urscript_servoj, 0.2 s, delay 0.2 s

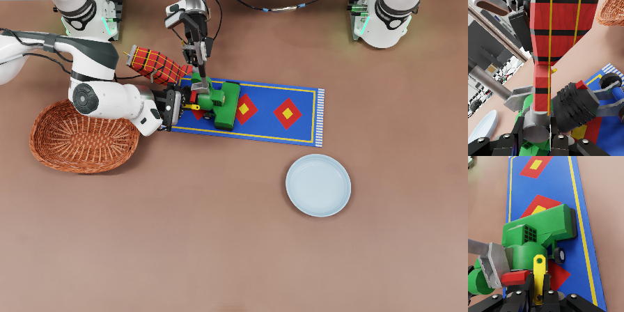R joints -49 78 79 -131 -52 131 -10, 352 -142 111, -35 53 -77, 85 -15 -50, 14. L joints -77 54 -21 -88 87 85 -96, 224 -110 110, 96 9 -28, -14 -70 -70, 31. Camera 844 27 1039, -33 -2 -94, -2 100 -2
servoj([-0.8536, 1.3571, 1.3745, -2.2793, -0.9050, 2.2881, -0.1658]) # right
rq_move(215) # right
servoj([-1.3489, 0.9359, -0.3742, -1.5326, 1.5117, 1.4845, -1.6842]) # left
rq_move(168) # left

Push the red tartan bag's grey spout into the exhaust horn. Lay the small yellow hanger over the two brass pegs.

servoj([-0.8576, 1.3546, 1.3925, -2.2649, -0.8885, 2.2668, -0.1653]) # right
rq_move(254) # right
servoj([-1.2794, 0.7833, -0.3876, -1.7486, 1.5411, 1.6703, -2.0460]) # left
rq_move(255) # left
